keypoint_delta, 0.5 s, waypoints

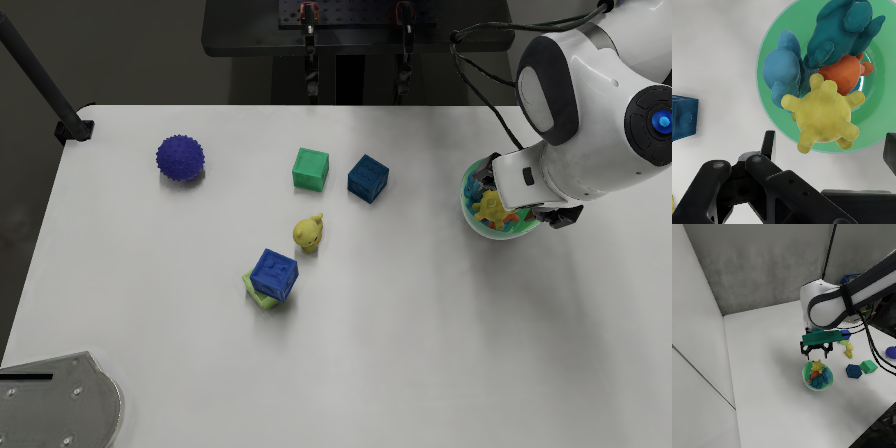R 260 697 396, -8 95 31, 85 23 -48, 79. Camera 836, 0 89 46, 100 0 0

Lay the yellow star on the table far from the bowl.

R497544515501504496501501495
